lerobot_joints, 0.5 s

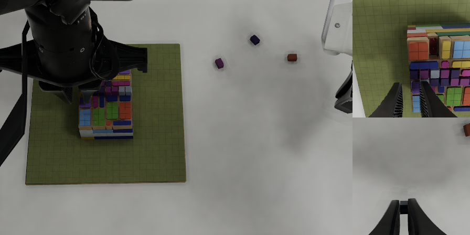R joints 4 98 -43 23 34 -86, 279 -232 53, 9 25 -97, 95 -31 0, 6. L joints -36 112 -72 1 54 -37, 291 91 65, -2 0 -100, 0 -100 0, 14. Camera -22 14 680, 41 -6 -91, -4 -100 4
{"right_j1.pos": 3.8, "right_j2.pos": 97.6, "right_j3.pos": -43.4, "right_j4.pos": 23.0, "right_j5.pos": 33.9, "right_j6.pos": -85.7, "right_grip.pos": 7, "left_j1.pos": -36.4, "left_j2.pos": 112.2, "left_j3.pos": -72.1, "left_j4.pos": 1.2, "left_j5.pos": 53.8, "left_j6.pos": -37.1, "left_grip.pos": 14}

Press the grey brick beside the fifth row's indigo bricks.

{"right_j1.pos": 4.7, "right_j2.pos": 93.8, "right_j3.pos": -43.3, "right_j4.pos": 25.5, "right_j5.pos": 37.4, "right_j6.pos": -78.5, "right_grip.pos": 1, "left_j1.pos": -36.3, "left_j2.pos": 111.3, "left_j3.pos": -72.6, "left_j4.pos": 1.5, "left_j5.pos": 55.1, "left_j6.pos": -37.3, "left_grip.pos": 14}
